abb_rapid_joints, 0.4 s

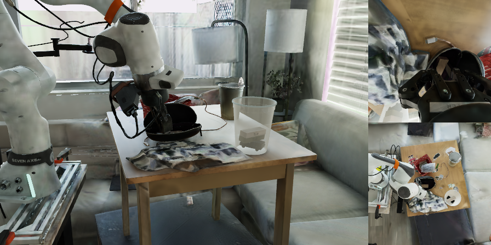R joints -11 -22 -6 -155 26 137 -52, 408 -60 24, 21 30 -93, -31 92 23, 32. Camera 389 -972 327, 8 95 -29, 100 -8 0
MoveAbsJ [-11.0,-22.4,-6.3,-155.2,26.4,137.1,-52.1], vmax, fine, tool0;
g_MoveTo 31.8;

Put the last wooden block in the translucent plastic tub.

MoveAbsJ [-11.0,-22.6,-6.3,-155.6,26.6,137.5,-52.4], vmax, fine, tool0;
g_MoveTo 28.8;
